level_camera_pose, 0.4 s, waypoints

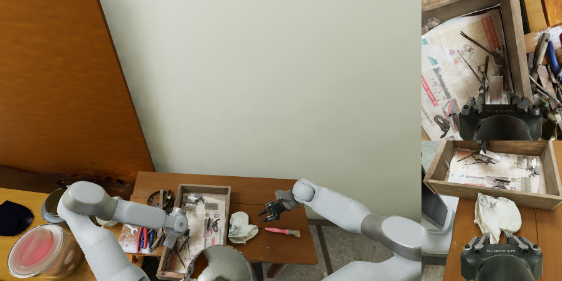R 249 1045 437, -49 87 -1, -1 0 100, 30. L -148 1139 395, -2 98 19, -93 -9 35, 43. Camera 1200, 0 74 68, 100 0 0
R562761359451587499499500600030 L463785349498598519407491535043

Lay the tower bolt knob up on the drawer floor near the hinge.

R562761359452587499499500600030 L463790348498598519407491535044
